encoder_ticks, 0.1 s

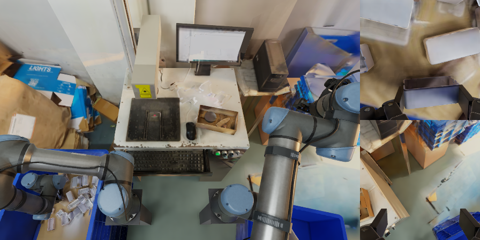R joints -109 -54 -113 -75 82 16, 269 -519 416, 39 -28 -88, -60 -80 -1, 87. L joints 0 -155 -111 -6 94 156, 110 758 -312, -8 -3 -100, -91 -40 8, 67. Camera -129 -2 1048, 51 -2 -86, -1 -100 2
813,1433,767,1190,2981,2226,87,2051,283,788,1978,3121,3821,67

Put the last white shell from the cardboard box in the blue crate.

813,1433,767,1190,2981,2226,88,2051,282,788,1978,3121,3821,53
